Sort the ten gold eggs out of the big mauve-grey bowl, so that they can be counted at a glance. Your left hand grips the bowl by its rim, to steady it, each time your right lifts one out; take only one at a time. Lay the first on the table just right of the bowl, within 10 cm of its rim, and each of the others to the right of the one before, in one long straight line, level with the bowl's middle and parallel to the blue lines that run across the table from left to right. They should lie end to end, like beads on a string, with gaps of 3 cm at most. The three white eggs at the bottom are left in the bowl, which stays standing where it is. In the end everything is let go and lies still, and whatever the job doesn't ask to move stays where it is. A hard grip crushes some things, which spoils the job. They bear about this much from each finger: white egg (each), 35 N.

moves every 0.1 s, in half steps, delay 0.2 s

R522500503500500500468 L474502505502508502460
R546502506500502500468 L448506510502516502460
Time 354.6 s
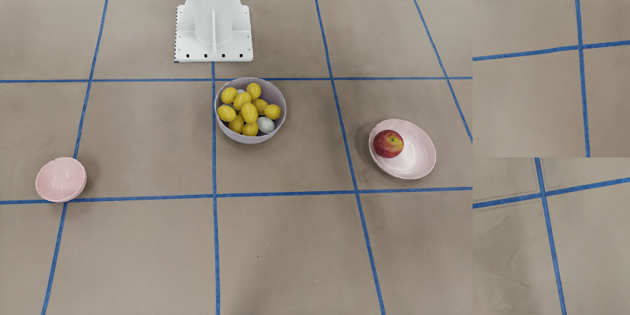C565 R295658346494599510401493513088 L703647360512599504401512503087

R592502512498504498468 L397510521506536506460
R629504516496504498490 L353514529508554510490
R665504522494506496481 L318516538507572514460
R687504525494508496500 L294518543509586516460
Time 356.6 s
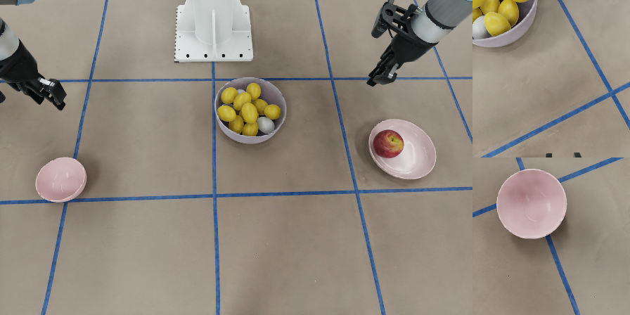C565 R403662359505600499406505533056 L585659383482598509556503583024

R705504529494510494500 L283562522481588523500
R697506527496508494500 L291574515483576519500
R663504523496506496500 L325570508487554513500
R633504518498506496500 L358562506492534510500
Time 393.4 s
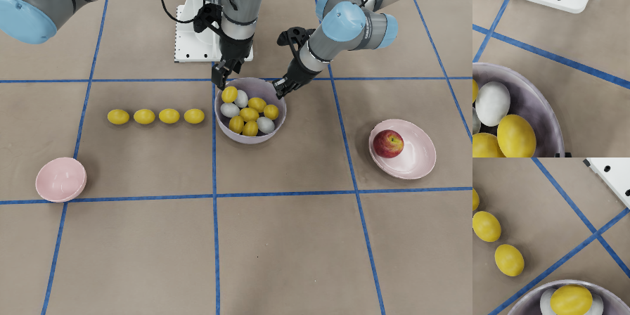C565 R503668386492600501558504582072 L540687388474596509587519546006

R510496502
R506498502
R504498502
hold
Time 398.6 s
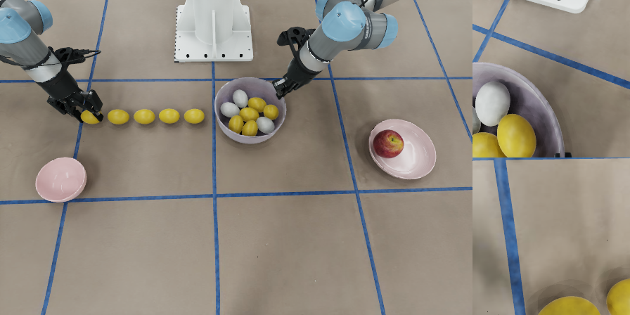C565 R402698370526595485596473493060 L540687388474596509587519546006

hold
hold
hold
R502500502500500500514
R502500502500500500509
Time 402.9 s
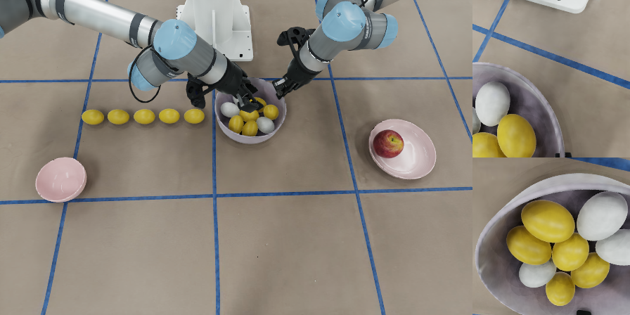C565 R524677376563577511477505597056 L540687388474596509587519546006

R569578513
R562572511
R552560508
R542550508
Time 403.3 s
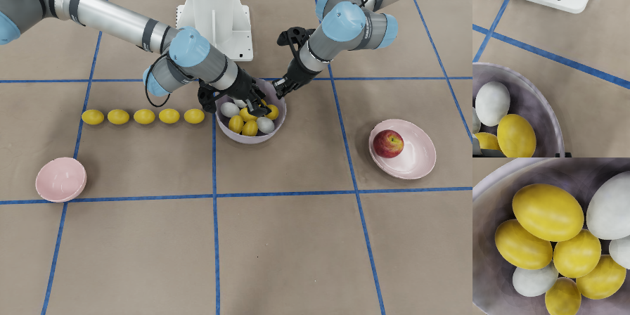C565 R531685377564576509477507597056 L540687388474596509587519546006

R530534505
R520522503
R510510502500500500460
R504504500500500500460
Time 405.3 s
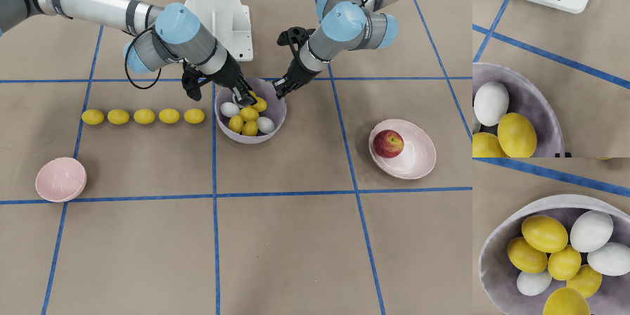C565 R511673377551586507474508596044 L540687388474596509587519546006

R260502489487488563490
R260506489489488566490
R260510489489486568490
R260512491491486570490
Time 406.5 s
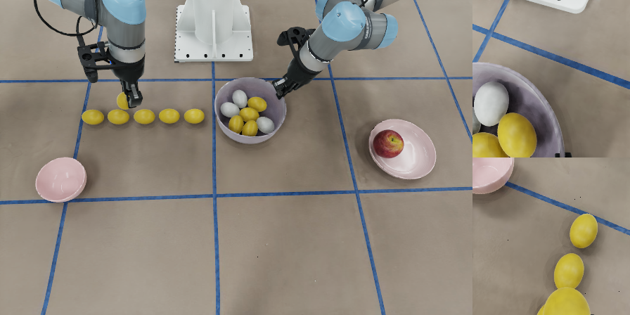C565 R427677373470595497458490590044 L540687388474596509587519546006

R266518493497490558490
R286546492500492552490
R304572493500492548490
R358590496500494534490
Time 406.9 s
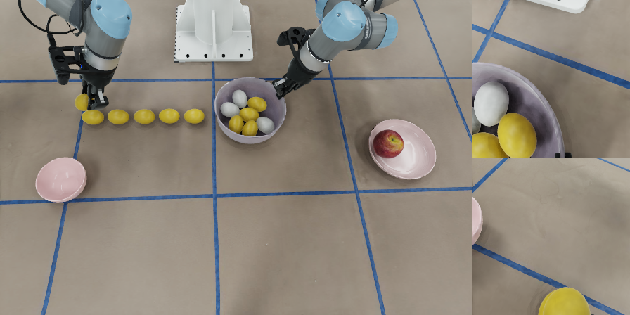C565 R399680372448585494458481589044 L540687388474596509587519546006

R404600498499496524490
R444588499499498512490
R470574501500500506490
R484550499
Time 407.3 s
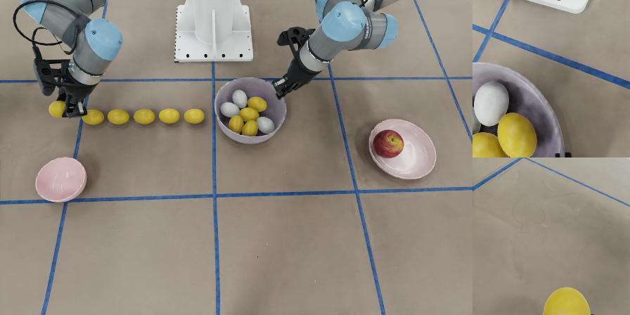C565 R382691372436577492459475588044 L540687388474596509587519546006

R492532500
R494518500
R496510500
R498504500
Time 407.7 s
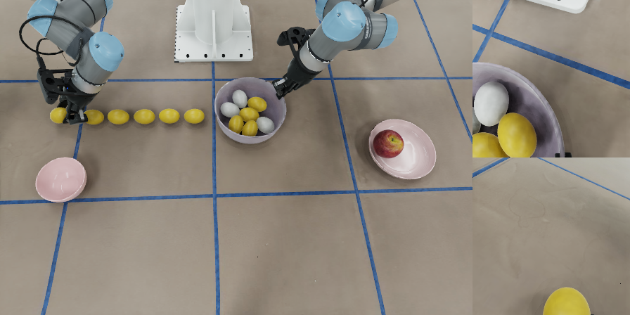C565 R381696372436576492459475588044 L540687388474596509587519546006

hold
hold
hold
hold
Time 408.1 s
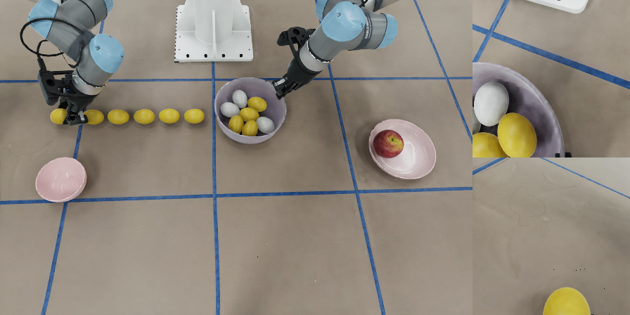C565 R381696372436576492459474588044 L540687388474596509587519546006

R500500500500500500522
R500500500500500500522
R500500500500500500522
R500498500500500500522
R516478503500500500520
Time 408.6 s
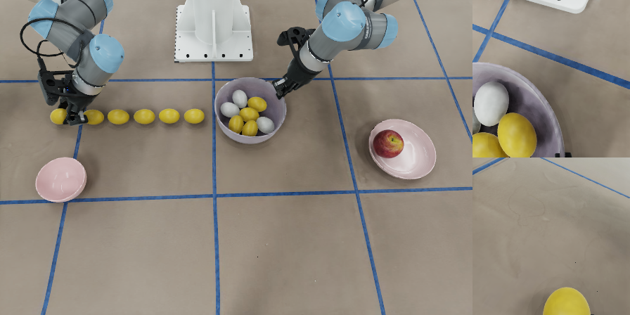C565 R381696372436576492459474588045 L540687388474596509587519546006

R534460506
R580430510500500494500
R620408513503500486500
R663414515505500476500
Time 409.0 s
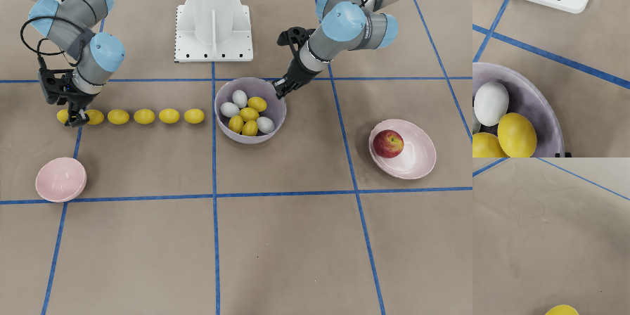C565 R385692372436577493459475588065 L540687388474596509587519546006

R697426519505500468500
R719446520508500460500
R733462521508500456500
R743474523510502450500
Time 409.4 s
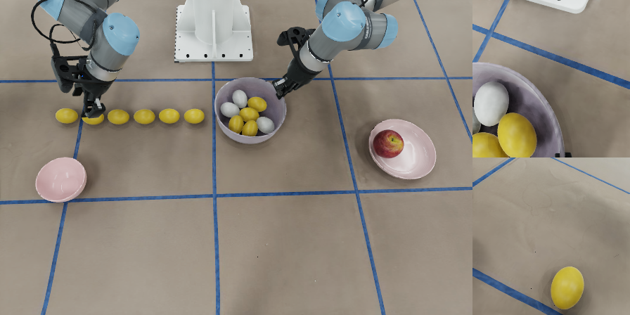C565 R403684374444582494457477587065 L540687388474596509587519546006

R747480523510502448500
R749484523513502445500
R749484523513502443500
R751486521513502443500
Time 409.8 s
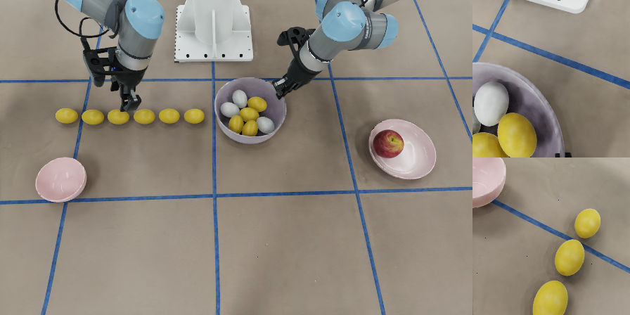C565 R432681377462592498454483587065 L540687388474596509587519546006

R751484521513502443500
R751484521513502443500
R751484523511502444500
R749484523510502446500
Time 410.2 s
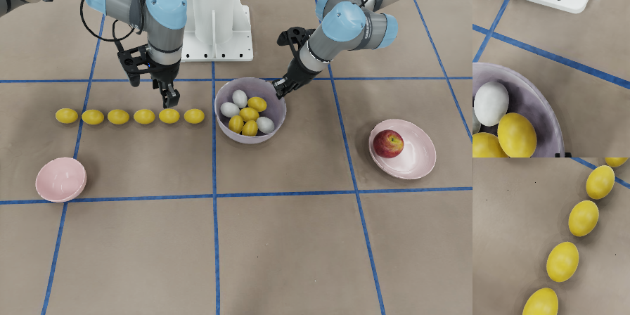C565 R462680379485599503451490587065 L540687388474596509587519546006

R749484523510502448500
R745484523510500454500
R741484523510500458500
R703486519507500468500
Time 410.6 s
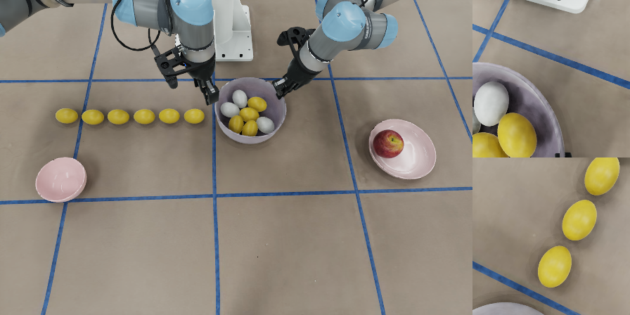C565 R492678382507599508450497587065 L540687388474596509587519546006

R667486516505500476500
R614490511503500486500
R572492507502500492500
R540496504
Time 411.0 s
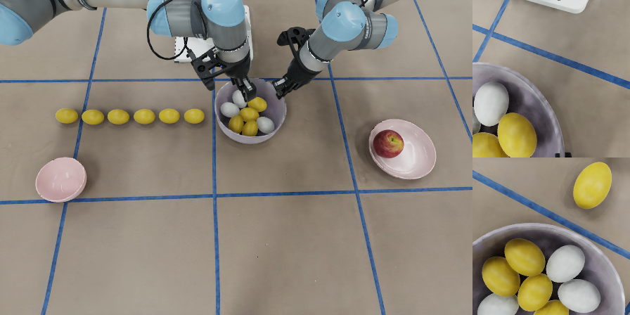C565 R516677384520597511450501587065 L540687388474596509587519546006

R522498503
R512498503
R506498502
R504498502
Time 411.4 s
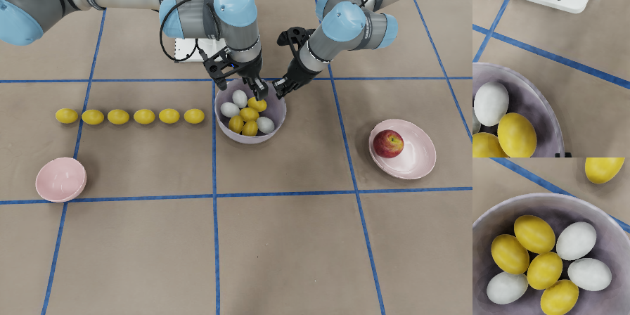C565 R519676384521597511450501587065 L540687388474596509587519546006

hold
hold
hold
hold
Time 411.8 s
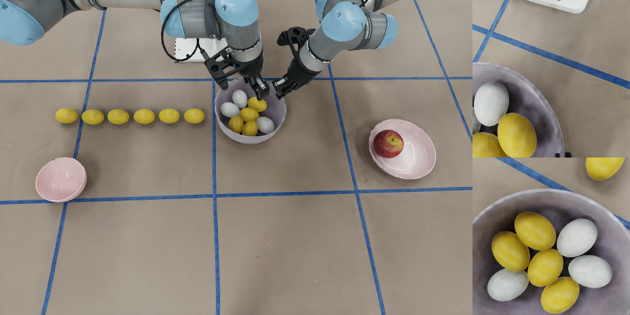C565 R520676385521597511450501587065 L540687388474596509587519546006

R506526502500500498500
R512552505502500496500
R520586507
R524612511502500494500
R522610511
R520598511
R516580509
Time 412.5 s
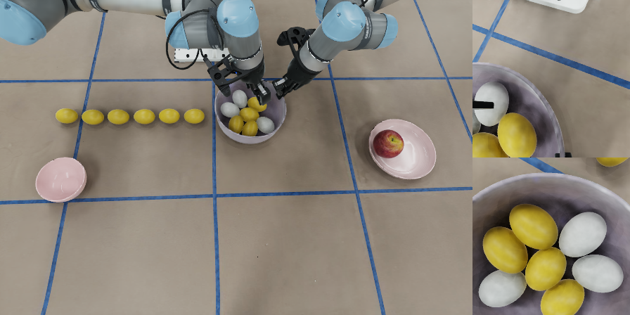C565 R523686386523596512450501587065 L540687388474596509587519546006

R514566507
R510546504
R508530502
R504516502500500500460
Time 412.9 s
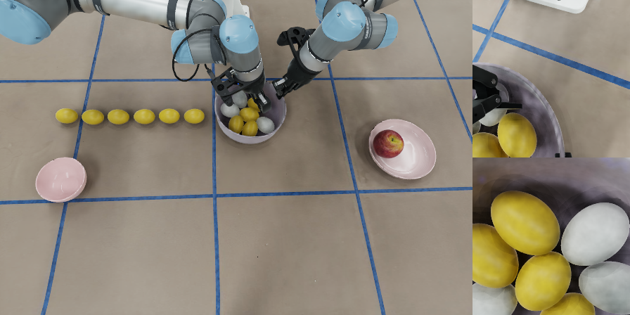C565 R525696387524596513450501587065 L540687388474596509587519546006

R502506500500500500460
R500502500500500500460
hold
R500500500500500500460
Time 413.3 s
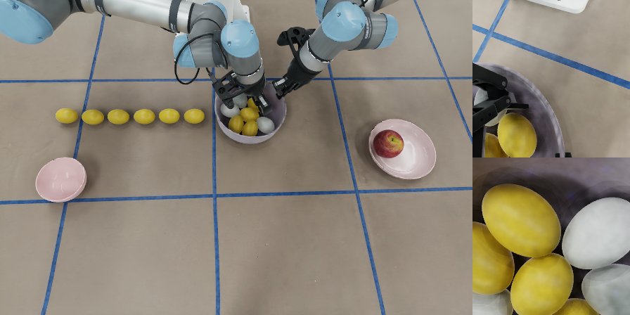C565 R525698387524596513450501587055 L540687388474596509587519546006

R500500500500500500460
R496480498500500500460
R494460498
R490414496
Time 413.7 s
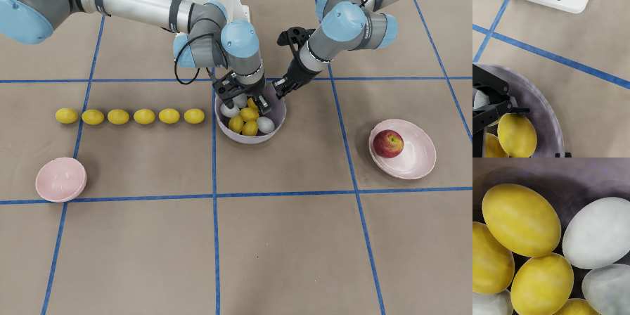C565 R525697387524596513450501587055 L540687388474596509587519546006

R484374491
R447358486
R409352482
R359386480498496502490
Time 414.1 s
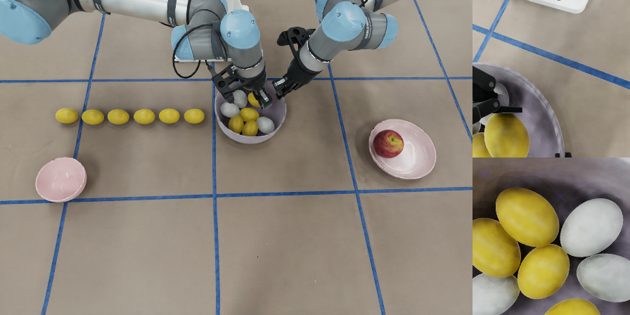C565 R525687387524596513450501587055 L540687388474596509587519546006

R321420478496492504490
R295454477494488506490
R281476478492486506490
R275488478492484506490
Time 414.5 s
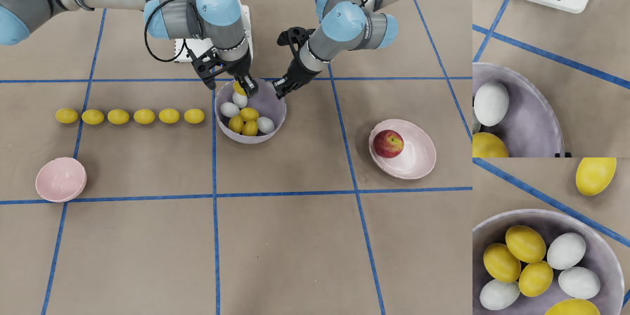C565 R508674384523596512448502586055 L540687388474596509587519546006

R271496478492484508490
R269502477492482508490
R269506477490480508490
R269510477490480508490
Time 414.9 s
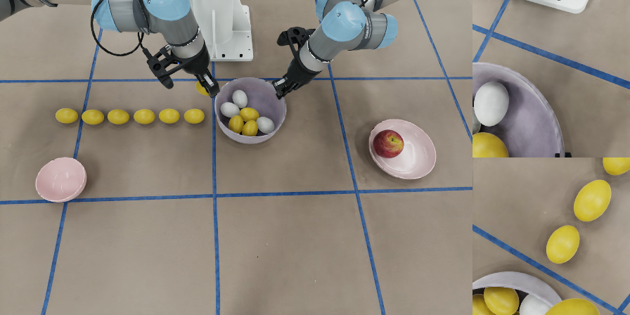C565 R481673382520597510443503582055 L540687388474596509587519546006

R271512478490478508490
R271514478490478510490
R271516478490478510490
R271516478492476510490
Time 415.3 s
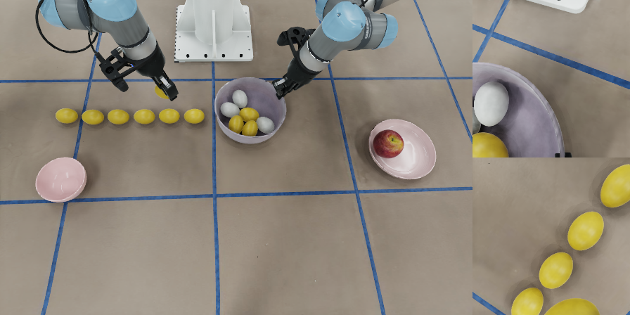C565 R453675379516598508436504576055 L540687388474596509587519546006

R271518480492476510490
R271518480492478510490
R271518480492478510490
R271516480492478508490
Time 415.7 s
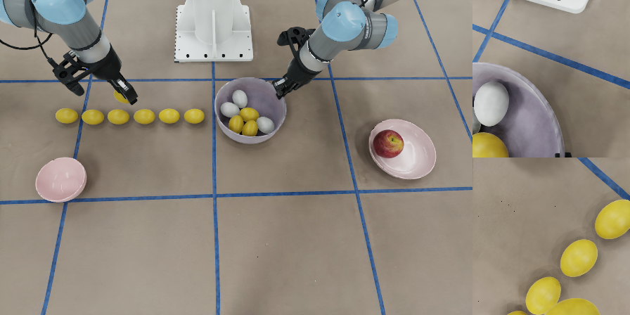C565 R422678376510599505428504569055 L540687388474596509587519546006

R271516480492478508490
R271518480494480508490
R271520480494482508490
R285548480494484508490
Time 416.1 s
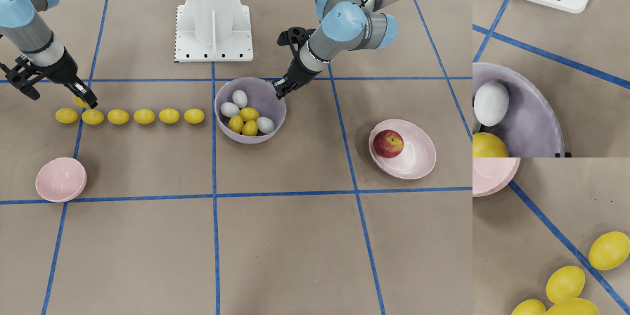C565 R395680373507600502421504562055 L540687388474596509587519546006

R299572483496484508490
R350592489496488506490
R398602493498492504490
R440590497
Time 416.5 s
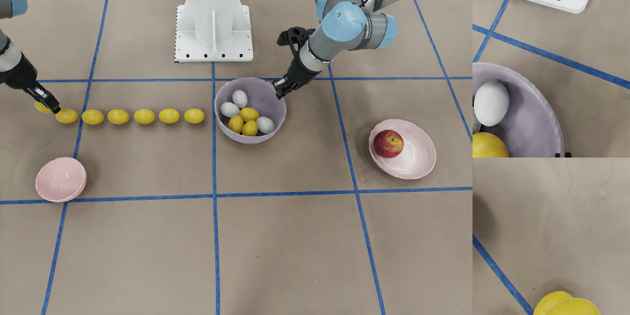C565 R373687371504600501418503557055 L540687388474596509587519546006

R468576499
R484552499
R494532500
R496516500
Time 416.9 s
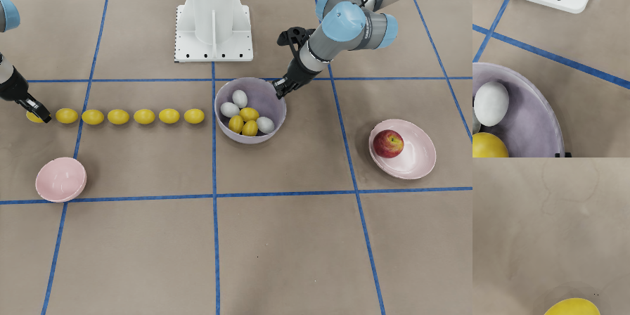C565 R366697370503600500417502555055 L540687388474596509587519546006

R498508500
hold
hold
hold
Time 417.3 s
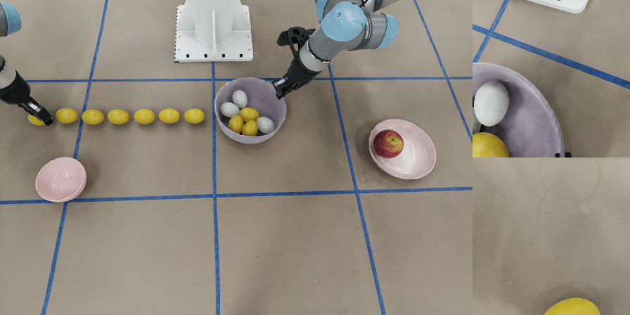C565 R366699370503600500417502555055 L540687388474596509587519546006

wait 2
R500500500500500500514
R500500500500500500514
R500498500500500500514
R500498500500500500514
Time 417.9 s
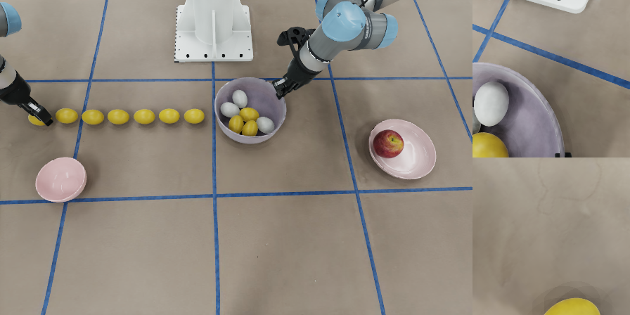C565 R366699370503600500417502555055 L540687388474596509587519546006

R500472500500500500513
R500444500
R534410504498508498500
R568384507496514496500
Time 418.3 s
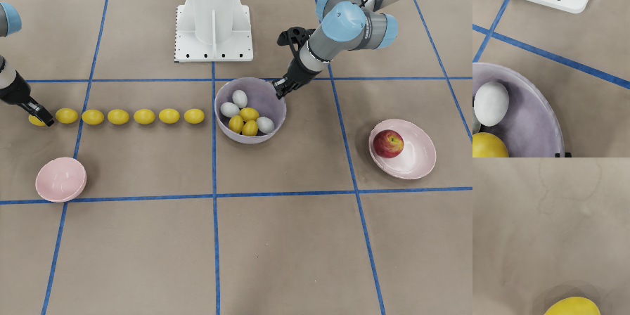C565 R366698370503600500417503555069 L540687388474596509587519546006

R624396512494524492500
R667416516493534488500
R703442519493540484490
R725460520493546482490
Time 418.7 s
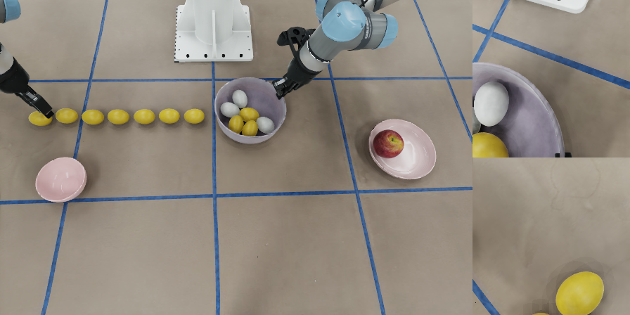C565 R376686371505600498421505561069 L540687388474596509587519546006

R735472523493550478490
R741478523493554476490
R743480523493556474500
R745482523493558474500
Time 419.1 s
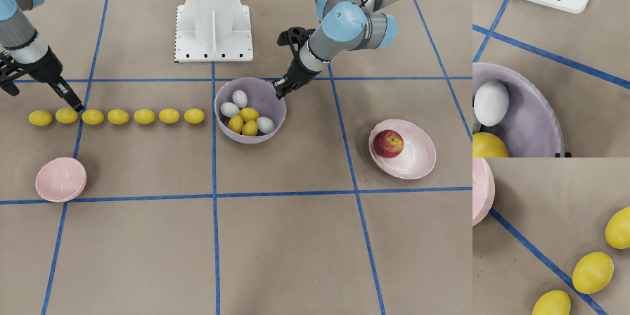C565 R406681374513599492437514576059 L540687388474596509587519546006

R745482523495560472500
R745482523495560470500
R743482523497560468500
R743484523499558468500
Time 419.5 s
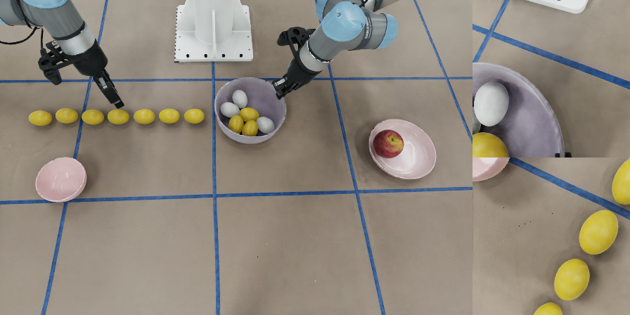C565 R432679376521597486457522587059 L540687388474596509587519546006

R743484523501556468500
R743484523501554468500
R743484525503550468500
R743484525503548470500
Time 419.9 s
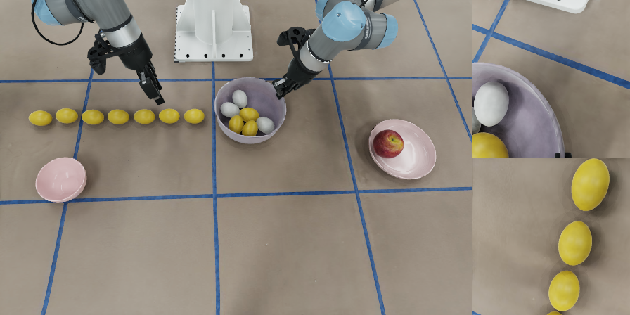C565 R462677378530593480482526595059 L540687388474596509587519546006

R739484523503544472500
R735484523505540474500
R699486519503530480500
R663488517503522486500
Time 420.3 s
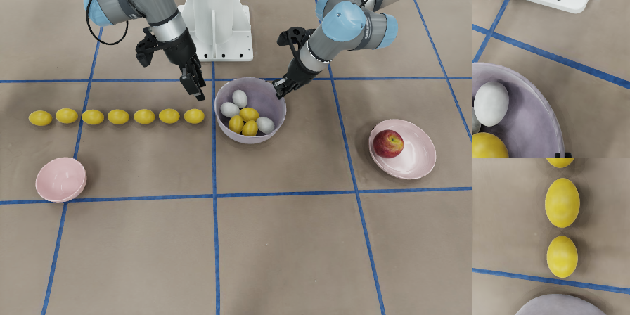C565 R494675381537589474507526596059 L540687388474596509587519546006

R610492511502512492500
R568494507502508496500
R536498504
R518500503
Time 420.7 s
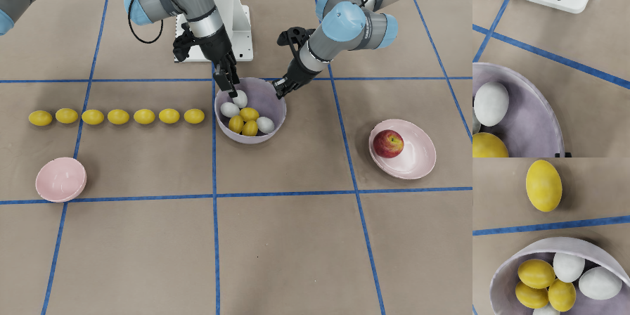C565 R509674383539588472514524596059 L540687388474596509587519546006

R508500502
R504502502
hold
hold
